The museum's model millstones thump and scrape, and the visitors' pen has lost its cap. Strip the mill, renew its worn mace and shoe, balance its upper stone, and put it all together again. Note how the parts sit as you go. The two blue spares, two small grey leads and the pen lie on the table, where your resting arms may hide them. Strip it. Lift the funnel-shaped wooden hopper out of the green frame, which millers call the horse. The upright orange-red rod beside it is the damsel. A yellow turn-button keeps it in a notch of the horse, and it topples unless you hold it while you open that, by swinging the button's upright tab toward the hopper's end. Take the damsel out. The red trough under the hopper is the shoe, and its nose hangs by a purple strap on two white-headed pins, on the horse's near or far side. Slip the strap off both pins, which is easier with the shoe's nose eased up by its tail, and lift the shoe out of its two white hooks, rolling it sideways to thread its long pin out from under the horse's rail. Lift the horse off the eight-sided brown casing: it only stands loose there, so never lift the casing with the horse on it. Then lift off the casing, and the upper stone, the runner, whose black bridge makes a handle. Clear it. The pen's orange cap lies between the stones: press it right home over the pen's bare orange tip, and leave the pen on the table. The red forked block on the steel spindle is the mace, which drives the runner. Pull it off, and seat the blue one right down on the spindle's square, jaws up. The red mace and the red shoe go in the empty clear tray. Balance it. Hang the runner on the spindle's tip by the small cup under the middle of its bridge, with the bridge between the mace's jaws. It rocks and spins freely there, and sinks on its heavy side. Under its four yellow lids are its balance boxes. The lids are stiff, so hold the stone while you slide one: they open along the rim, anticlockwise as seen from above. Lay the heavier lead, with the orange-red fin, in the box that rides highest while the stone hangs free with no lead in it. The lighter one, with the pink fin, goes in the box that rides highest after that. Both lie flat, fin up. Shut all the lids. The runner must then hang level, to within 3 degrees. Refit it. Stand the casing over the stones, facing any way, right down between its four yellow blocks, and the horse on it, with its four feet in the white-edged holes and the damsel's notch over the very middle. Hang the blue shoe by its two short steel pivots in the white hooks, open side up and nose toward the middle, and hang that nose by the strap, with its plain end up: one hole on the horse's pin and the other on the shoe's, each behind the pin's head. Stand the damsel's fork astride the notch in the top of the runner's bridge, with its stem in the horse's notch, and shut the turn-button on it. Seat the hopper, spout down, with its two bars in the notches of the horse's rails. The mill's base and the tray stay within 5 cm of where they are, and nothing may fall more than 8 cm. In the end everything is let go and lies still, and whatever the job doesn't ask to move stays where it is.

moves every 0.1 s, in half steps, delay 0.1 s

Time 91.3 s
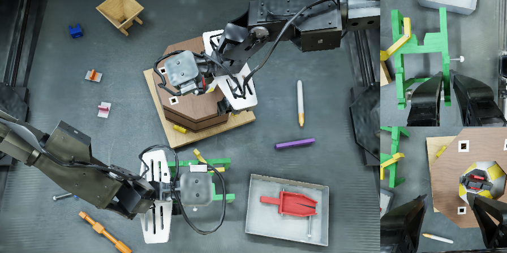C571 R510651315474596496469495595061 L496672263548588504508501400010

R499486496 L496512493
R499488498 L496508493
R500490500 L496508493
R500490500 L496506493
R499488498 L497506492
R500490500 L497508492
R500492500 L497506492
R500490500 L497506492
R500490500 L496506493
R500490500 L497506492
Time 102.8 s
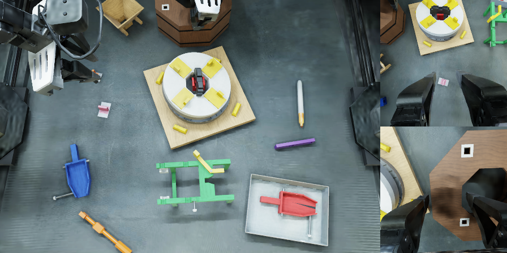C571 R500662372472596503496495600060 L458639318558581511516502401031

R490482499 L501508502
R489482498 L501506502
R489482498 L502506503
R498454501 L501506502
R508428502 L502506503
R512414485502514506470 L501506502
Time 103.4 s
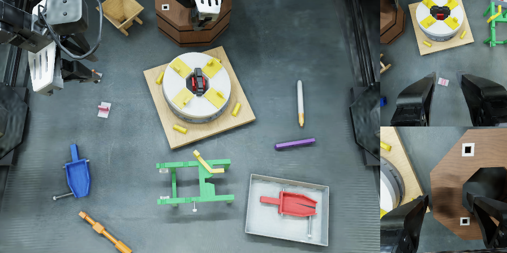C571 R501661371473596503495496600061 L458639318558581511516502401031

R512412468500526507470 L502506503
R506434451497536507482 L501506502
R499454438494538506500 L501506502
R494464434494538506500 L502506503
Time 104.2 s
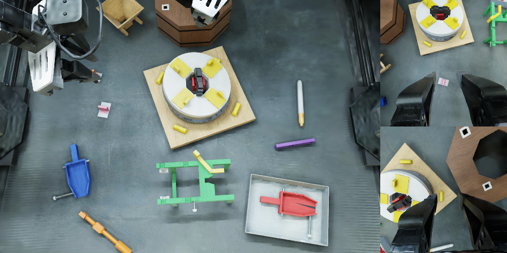C571 R504648359474596510542502591032 L458639318558581511516502401031

R495476438497540507500 L501506502
R495478438497540507500 L501506502
R495482438497538507500 L502506503
R497484437497538507500 L502506503
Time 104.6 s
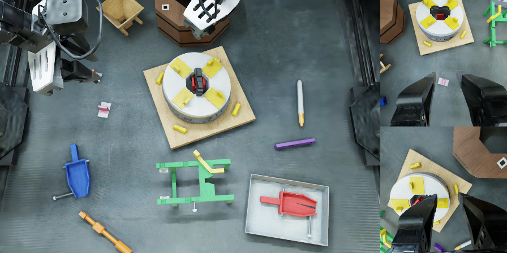C571 R505646351475596514566506575032 L458639318558581511516502401031

R498490439496538505500 L502506503
R495492438497538507500 L501506502
R498498439496538505500 L501504502
R498500439496538505500 L502506503
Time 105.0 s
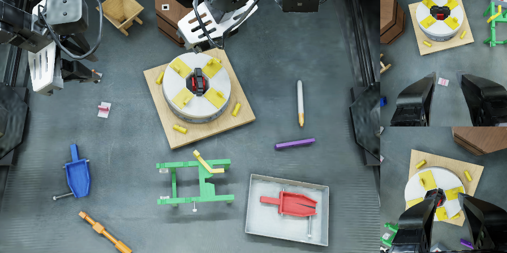C571 R505647342478596517584510553032 L458639318558581511516502401031

R498502439496538505500 L502506503
R499502445498534504500 L501506502
R499500452499528503500 L502506503
R501502458499522503500 L502506503
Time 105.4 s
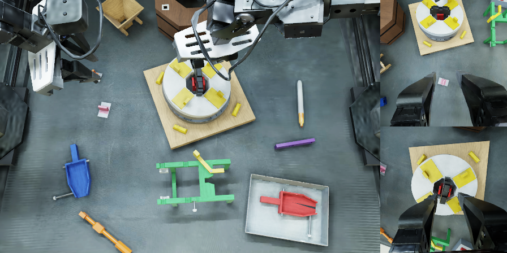C571 R505649334481596519595513528032 L458639318558581511516502401031

R500500471501512502500 L502506503
R499498474501510502500 L502506503
R499500477501510502500 L501506502
R501502473500510500500 L501506502
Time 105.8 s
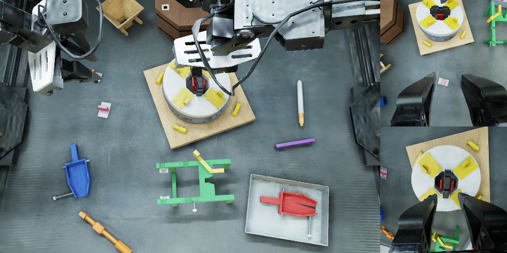C571 R506650330483596521598514517032 L458639318558581511516502401031

R501502473500510500500 L502506503
R501504473500510500500 L501506502
R501506476502508499500 L502506503
R501504480 L502504503
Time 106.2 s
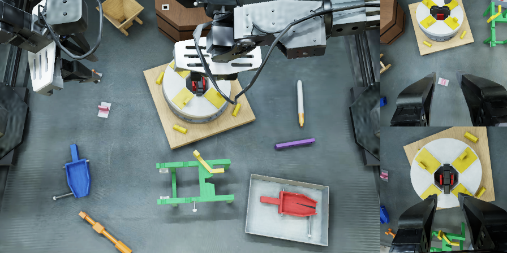C571 R506650327484597521599515507032 L458639318558581511516502401031

R499502484 L502506503
R499502488 L502506503
R499502491 L502506503
R499502491 L502506503
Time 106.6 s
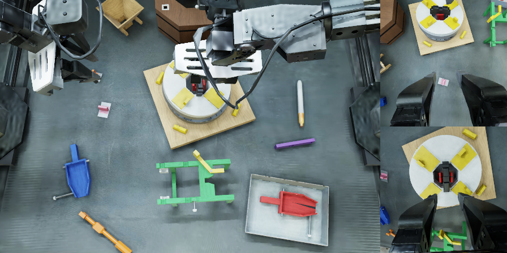C571 R506651326485597521599514506032 L458639318558581511516502401031

R498502489 L502506503
R498502489 L502506503
R499502491 L502506503
R498502489 L504504502
R498502489 L501506502
R498502489 L502506503
R499502491 L501506502
R499500491 L502506503
R498500494 L502506503
R499500496 L502506503
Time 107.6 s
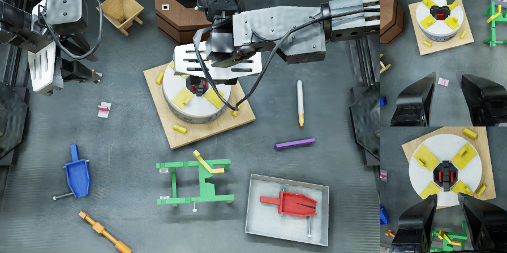C571 R506651326485596522599514506032 L458639318558581511516502401031

R500498493 L502506503
R498500494 L502506503
R498500494 L504504502
R498498494 L502506503
R498500494 L502506503
R498498494 L502506503
R498500494 L501508502
R498500497 L502506503
L502506503
L502506503
L502506503
L502506503
R494524506 L502506503
R491546516 L501506502
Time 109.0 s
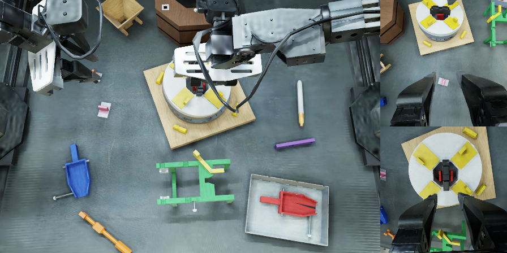C571 R506651325485596522599514507032 L458639318558581511516502401031

R491554516 L501506502
R494548516 L502506503
R498528516 L502506503
R502514513 L502506503
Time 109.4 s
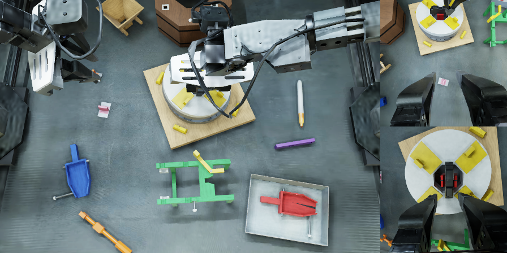C571 R504659326484596522599514509032 L458639318558581511516502401031

R505506511502504499468 L502506503
R504502509502504499468 L502506503
R504504507502502499481 L502506503
R502502506500502500489 L502506503
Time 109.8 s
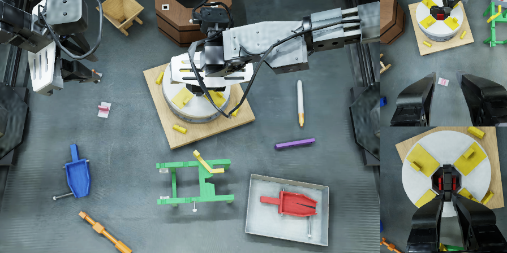C571 R504660326485596522599514507012 L458639318558581511516502401031

R500502507500500500489 L502506503
R500502507500500500489 L502506503
R500500507 L501506502
R501500504 L501506502
R495476503 L504506502
R491448501 L502506503
R489422502497500488490 L502506503
R487404506494500477490 L502506503
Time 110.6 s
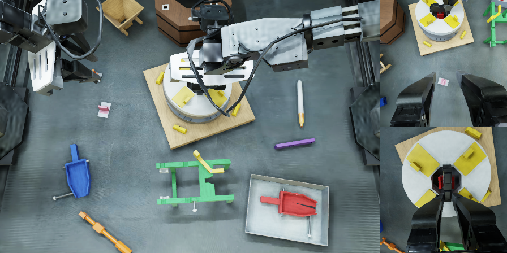C571 R504656326488597522599511507011 L458639318558581511516502401031

R516410531495498474490 L501506502
R542420552497496481490 L502506503
R559444564499494491490 L502506503
R563456562500494500490 L502506503
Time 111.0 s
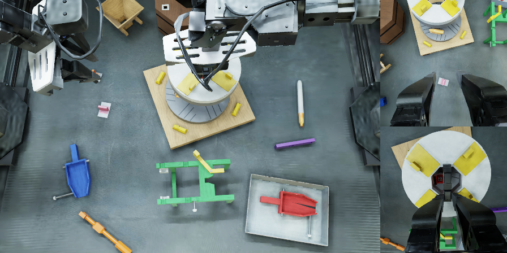C571 R508645331503598519599495510011 L458639318558581511516502401031

R567466557499494503490 L502506503
R551476541 L502506503
R550476543499494503490 L502506503
R554478546501492504490 L501506502
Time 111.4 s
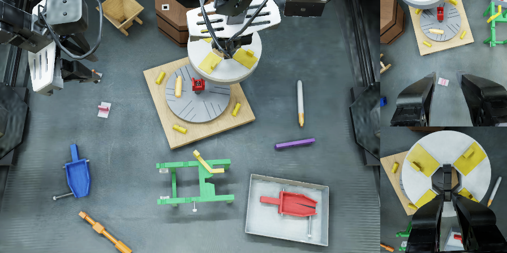C571 R518642340504598519599493514011 L458639318558581511516502401031

R563476554501492504490 L502506503
R546480544501496504490 L502506503
R547490541501496504490 L502506503
R552500545502494503490 L502506503
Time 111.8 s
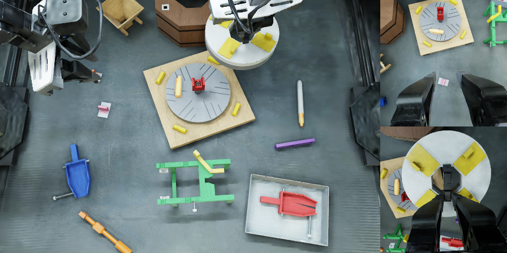C571 R527641347503598518598494518011 L458639318558581511516502401031

R562504553502492503490 L502506503
R548500543 L502506503
R543508539501496504490 L502506503
R545520539501494504490 L502506503
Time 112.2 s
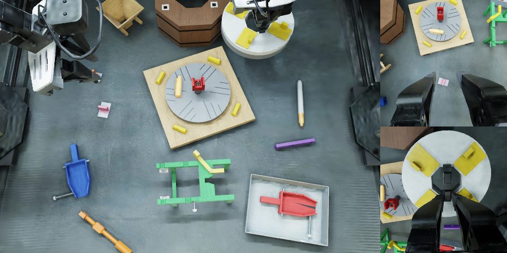C571 R536643355502598518597493522011 L458639318558581511516502401031

R554528548501494504490 L502506503
R541518540 L502506503
R540522536502498503490 L502506503
R543528536502494503490 L501506502
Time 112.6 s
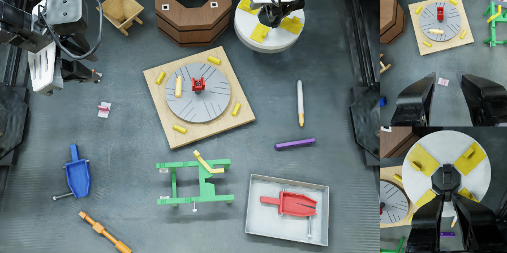C571 R544648362501598518596494526011 L458639318558581511516502401031

R549534544502492503490 L502506503
R540524538 L502506503
R539524537502498503490 L502506503
R542532534501496502490 L502506503
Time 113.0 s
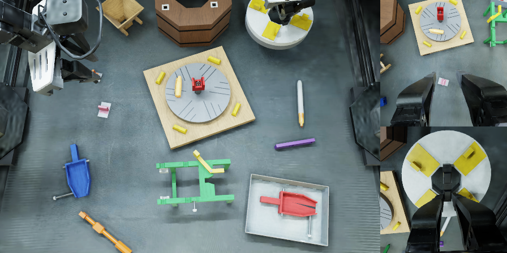C571 R551654368501598518595494530011 L458639318558581511516502401031

R547538541499496503490 L502506503
R535528534 L501506502
R523538521499500503490 L502506503
R511542509 L502506503
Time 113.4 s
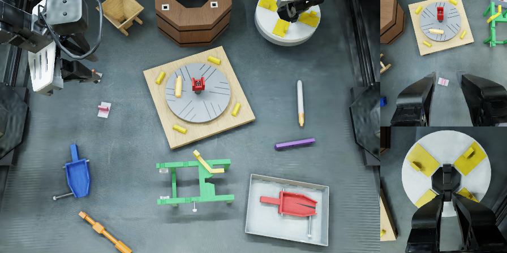C571 R558660373499598519595494532011 L458639318558581511516502401031

R506542506 L502506503
R506536506500498500490 L502506503
R506530506 L502506503
R505524504 L502506503
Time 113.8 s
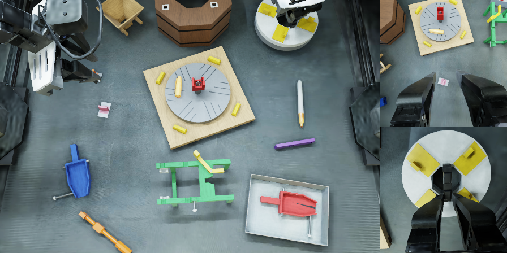C571 R559666374499598519594495533011 L458639318558581511516502401031

R505520504 L501506502
R504520502 L502506503
R504520502 L501506502
R501520502 L502506503
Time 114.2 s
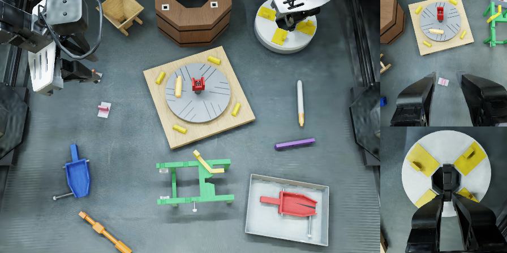C571 R560670374499598519594495534011 L458639318558581511516502401031

R503514501 L502506503
R501508502 L502506503
R501504502 L504504502
R503502501 L502506503
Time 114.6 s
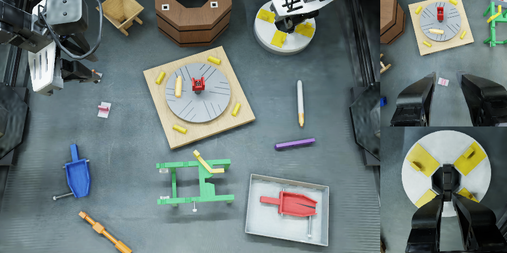C571 R560671374499598519594495534011 L458639318558581511516502401031

L502506503
L502506503
L502506503
L502506503
L501506502
L502506503
L502504503
L502506503
L502506503
L504506502
L501506502
L502506503
L501506502
L502506503
L502506503
L502506503
L502506503
L502506503
L502506503
L502506503
L502506503
L502506503
R500502500500500500521 L516516506493486507500
R500502500500500500521 L532528512486472512500
R499498503500500500516 L542534516484464513500
R494498502 L543530514486464512500
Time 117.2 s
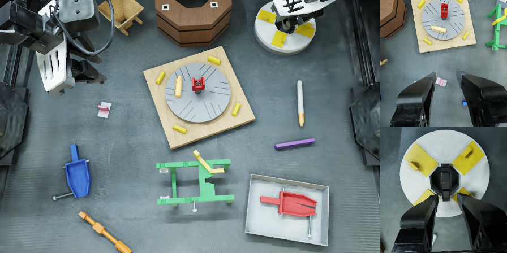C571 R561672375499598518594495533030 L461642319553584512527497404031

R496500501 L542530513486464512500
R493498500 L542528513486466512500
R487468499502496503500 L540526514487466509500
R481440496503492505500 L536524514487468509500
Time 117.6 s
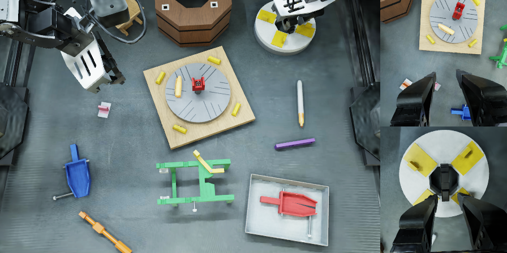C571 R561672374499598518594494534031 L467647320544589515549491413031

R476432499507492507500 L530518513490474507500
R482448488505478504500 L532520515488472508500
R488466472502464499500 L535524517487466509500
R489476466501456497500 L538528518485462510500
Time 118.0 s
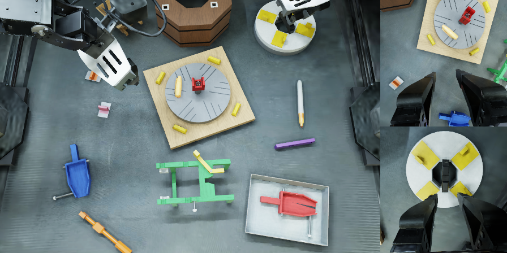C571 R561664373497598519591494542031 L473651321536592515564487424031

R490484463502454499500 L538530518485462510500
R491488465502454499500 L541526518484462508500
R488490464502454499500 L539528519485462510500
R489492466502454496500 L539528519485460510500
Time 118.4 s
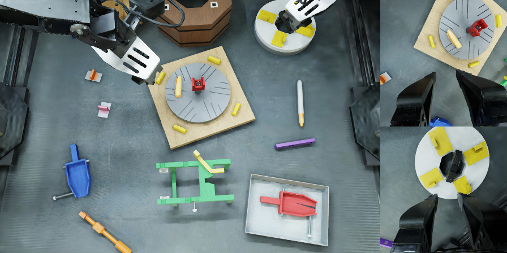C571 R561662368494598518575492565031 L480657323527595513580486441031

R489492466502454496500 L540526517484460508500
R491494465501454497500 L540524517484462508500
R491494465501454497500 L539526519482462509500
R491494465502454499500 L539526519483460511500
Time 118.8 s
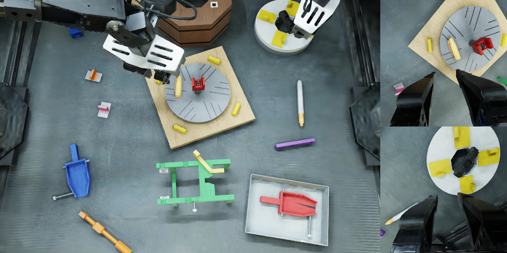C571 R561661363492598517554490584031 L486662325518598509592486463031

R490496463501454497500 L538526518485460510500
R492496462501454497500 L539524515484462508500
R492498462501454497500 L540522514484462508500
R491498465501456497500 L526512514489474505500
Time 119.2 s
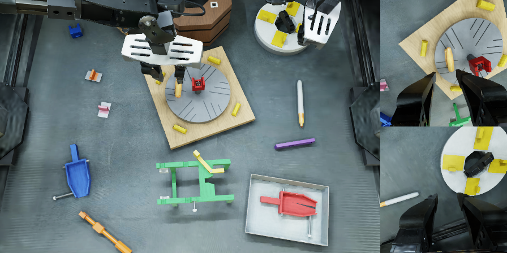C571 R561661358490598515528488595031 L493667327510599503599491486031

R491500465501456497500 L514500510496488501500
R493500464501454497500 L507494507
R492502462499454496500 L506494506
R492504460498454497500 L506494506
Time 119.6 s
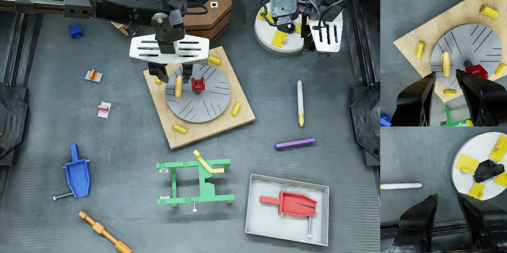C571 R561661353489598513500487599031 L495669328508600500599492493031

R492504462498454497500 L504494507
R494506463501454497500 L504494507
R494508463499454496500 L504494507
R494508463499454496500 L504494507
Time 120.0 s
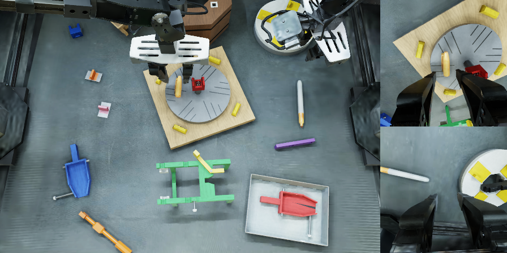C571 R562662347488599510472487595031 L495669328508600500599492493031

R494510463499454496500 L504496507
R493510461499454496500 L504494507
R494512463499454496500 L504494507
R494512463498454497500 L504492507
